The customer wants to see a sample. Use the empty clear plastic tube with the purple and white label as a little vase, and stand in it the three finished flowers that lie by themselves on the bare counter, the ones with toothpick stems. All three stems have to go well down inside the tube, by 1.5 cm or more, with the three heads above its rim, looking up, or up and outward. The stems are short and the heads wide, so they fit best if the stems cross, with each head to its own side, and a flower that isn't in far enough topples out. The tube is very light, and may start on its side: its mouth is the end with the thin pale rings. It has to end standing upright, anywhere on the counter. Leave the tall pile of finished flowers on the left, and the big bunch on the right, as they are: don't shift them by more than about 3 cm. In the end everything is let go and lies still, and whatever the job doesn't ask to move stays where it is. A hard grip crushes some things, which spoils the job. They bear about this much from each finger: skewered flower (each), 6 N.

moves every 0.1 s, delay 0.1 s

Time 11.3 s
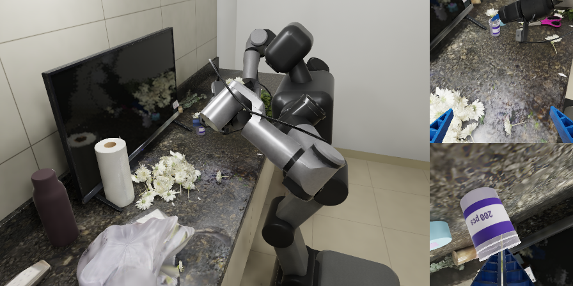C530 R485663589423557530444462426002e556574606 L505615484491557581599500511101e560600396

R500499500500500500505
hold
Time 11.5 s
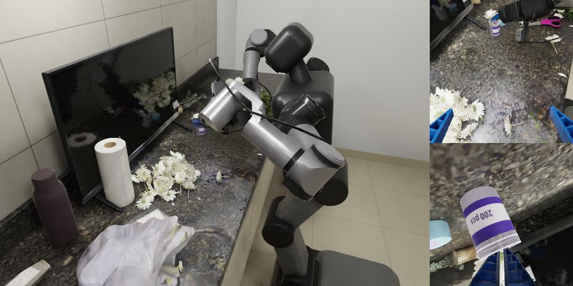C530 R485662589423556530444462426004e556574606 L505615484491557581599500511101e560600396

hold
hold
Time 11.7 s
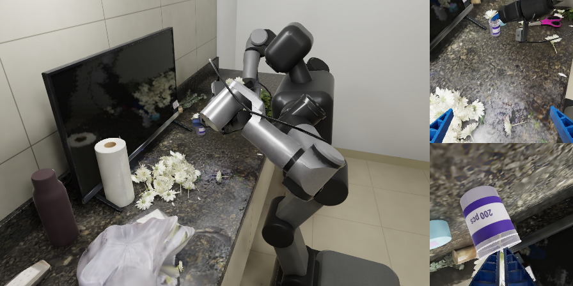C530 R485662589423557530444462426004e556574606 L505615484491557581599500511101e560600396

hold
R501500499
R503498498
R505496498
R508493497e506501507
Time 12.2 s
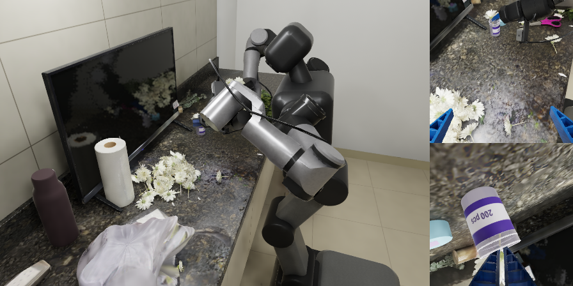C530 R486662588423557530444463426004e556573607 L505615484491557581599500511101e560600396

R511492496e507500508
R516490494
